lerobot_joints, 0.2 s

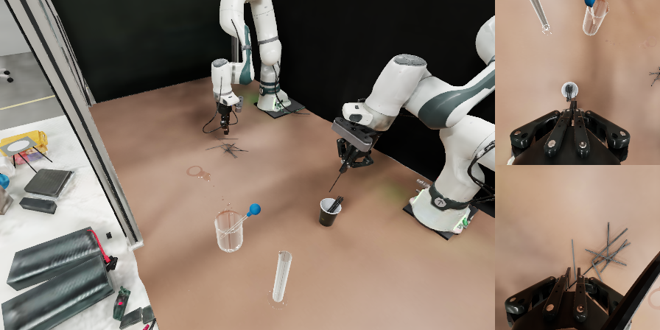R joints -42 16 58 -150 -27 157 -102, 401 -357 52, 0 6 -100, 62 78 5, 17. L joints -8 -37 -28 -159 -24 135 -17, 331 309 246, 17 -12 -98, 0 -99 12, 2. Camera 924 659 789, -41 -64 -65, -84 54 0
{"right_j1.pos": -41.7, "right_j2.pos": 15.9, "right_j3.pos": 57.9, "right_j4.pos": -149.6, "right_j5.pos": -26.9, "right_j6.pos": 156.5, "right_j7.pos": -102.5, "right_grip.pos": 19, "left_j1.pos": -7.7, "left_j2.pos": -37.5, "left_j3.pos": -28.1, "left_j4.pos": -158.6, "left_j5.pos": -23.6, "left_j6.pos": 134.6, "left_j7.pos": -16.6, "left_grip.pos": 2}

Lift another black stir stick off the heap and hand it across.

{"right_j1.pos": -37.6, "right_j2.pos": 17.3, "right_j3.pos": 53.8, "right_j4.pos": -148.3, "right_j5.pos": -31.6, "right_j6.pos": 155.6, "right_j7.pos": -100.9, "right_grip.pos": 19, "left_j1.pos": -6.4, "left_j2.pos": -38.3, "left_j3.pos": -29.6, "left_j4.pos": -158.6, "left_j5.pos": -21.2, "left_j6.pos": 133.4, "left_j7.pos": -18.4, "left_grip.pos": 0}
